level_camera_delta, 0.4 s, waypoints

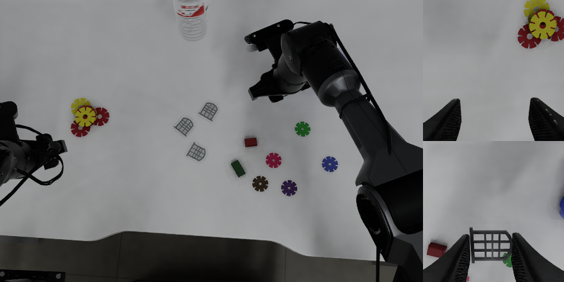R 131 778 299, -3 100 9, 91 -1 41, 33. L -307 731 156, -9 97 24, 95 1 30, 57. Camera 874, 0 97 24, 100 0 0

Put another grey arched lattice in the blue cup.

R602472547510536503487 L500500499500500500501
